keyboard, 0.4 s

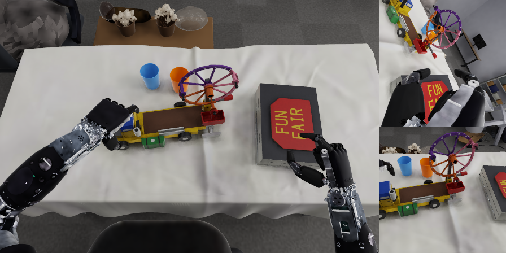R 257 571 214, -60 22 77, 37 -77 52, 44, tips 28 8 146, 17 73 142, 2 26 75, -14 30 76, -32 34 79. L -162 612 279, 20 93 29, 43 -35 83, 85, tips -16 -5 142, -7 101 136, 6 33 70, 22 35 69, 39 39 69. Camera 772, 0 91 42, 100 0 0

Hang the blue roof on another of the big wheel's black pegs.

R> z6 L> a19 f2 w9 k8 q6 l7 z6
